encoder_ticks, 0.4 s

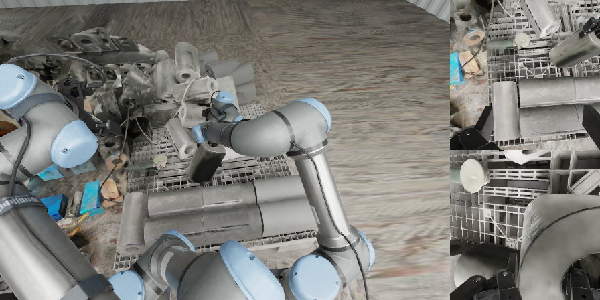R joints -64 -135 -81 -46 113 19, 686 53 268, -5 41 -91, 12 -90 -41, 43. L joints -44 -55 -110 -86 70 41, 376 315 669, 47 -2 -88, 0 -100 2, 88. Camera -123 -16 1153, 65 -4 -75, -8 -100 -2
1320,517,1124,1526,3337,2268,43,1544,1427,794,1075,2842,2518,88

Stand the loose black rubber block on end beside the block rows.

1320,518,1123,1525,3335,2273,53,1544,1427,794,1075,2842,2518,88
